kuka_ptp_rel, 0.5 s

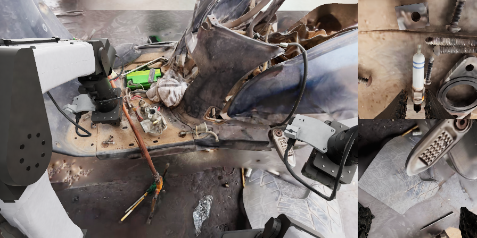R joints -32 61 52 -69 1 -85, 161 -308 129, 16 -13 -98, 77 -61 20, 79. L joints -5 112 75 -53 3 -95, 345 158 21, -1 -5 -100, 100 -1 -1, 19. Camera 29 23 556, 50 -8 -86, -8 -100 4

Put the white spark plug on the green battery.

R: GRIP(78.6)
L: PTP_REL {A1 -0.13, A2 -0.28, A3 -0.36, A4 0.38, A5 -0.12, A6 -0.13}
L: GRIP(0.0)
